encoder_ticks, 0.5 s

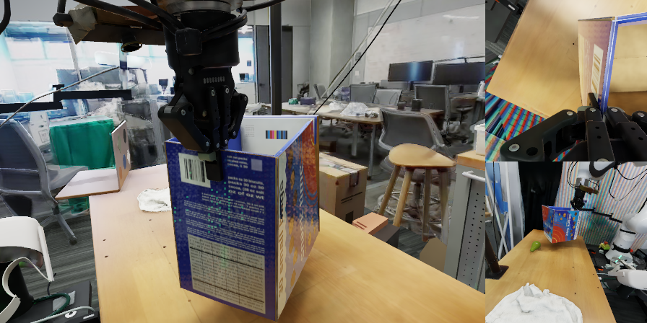R joints -10 -23 -2 -136 1 114 44, 421 -88 285, 2 0 -100, 83 56 1, 3. Camera 329 -391 393, 37 88 -30, 91 -41 -5
1934,1788,2022,499,2057,3344,2545,3

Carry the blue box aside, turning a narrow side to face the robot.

1882,1783,2051,489,2067,3339,2809,0
